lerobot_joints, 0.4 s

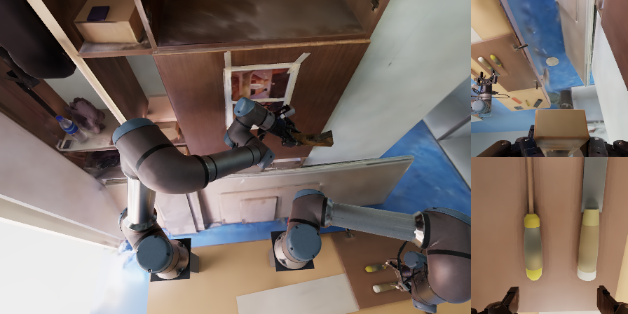R joints -22 -20 87 -139 -99 -204, -132 -826 135, -2 33 -94, -100 -7 0, 87. L joints 38 -64 100 -170 -127 33, 418 -328 696, -15 -81 -57, 98 -18 0, 50. Camera -101 -26 1489, 49 -2 -87, -7 -100 -2
{"right_j1.pos": -22.2, "right_j2.pos": -20.3, "right_j3.pos": 86.7, "right_j4.pos": -139.3, "right_j5.pos": -98.5, "right_j6.pos": -204.2, "right_grip.pos": 100, "left_j1.pos": 37.8, "left_j2.pos": -63.9, "left_j3.pos": 100.0, "left_j4.pos": -169.7, "left_j5.pos": -127.1, "left_j6.pos": 33.2, "left_grip.pos": 57}

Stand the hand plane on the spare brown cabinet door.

{"right_j1.pos": -18.6, "right_j2.pos": -24.6, "right_j3.pos": 87.5, "right_j4.pos": -136.6, "right_j5.pos": -97.9, "right_j6.pos": -199.9, "right_grip.pos": 100, "left_j1.pos": 37.8, "left_j2.pos": -63.9, "left_j3.pos": 100.1, "left_j4.pos": -169.7, "left_j5.pos": -127.1, "left_j6.pos": 33.2, "left_grip.pos": 12}
